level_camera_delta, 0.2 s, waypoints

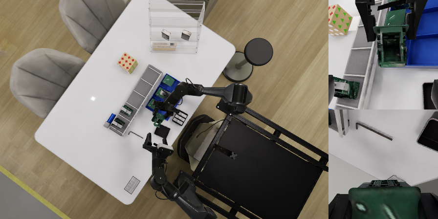R -24 1014 24, -52 62 -58, 85 43 -30, 50. L -36 933 -97, -5 60 80, 79 52 -34, 79. Camera 1187, 0 100 5, 100 0 0

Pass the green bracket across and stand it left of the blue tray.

R498486495495500503485 L502503506501500494501
